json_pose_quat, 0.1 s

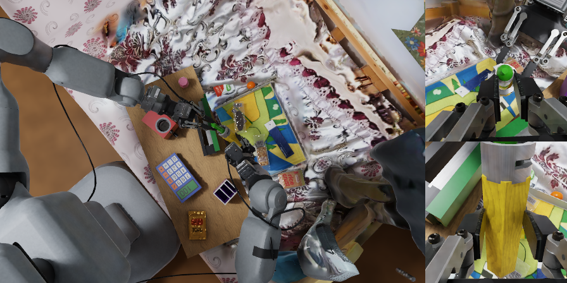R 521 -25 193, 17 62 -77, 96 5 26, 37. L 496 37 254, 46 -84 -30, -85 -52 14, 13. Camera 438 -45 1390, 2 5 -100, 78 -63 -1
{"right": {"position": [0.521, -0.025, 0.193], "rotation": [0.147, -0.614, -0.711, -0.309], "gripper": 0.037}, "left": {"position": [0.496, 0.037, 0.254], "rotation": [0.338, 0.722, -0.358, 0.487], "gripper": 0.013}}

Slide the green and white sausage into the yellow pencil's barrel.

{"right": {"position": [0.521, -0.025, 0.194], "gripper": 0.000}, "left": {"position": [0.498, 0.033, 0.250], "rotation": [0.337, 0.722, -0.355, 0.488], "gripper": 0.007}}
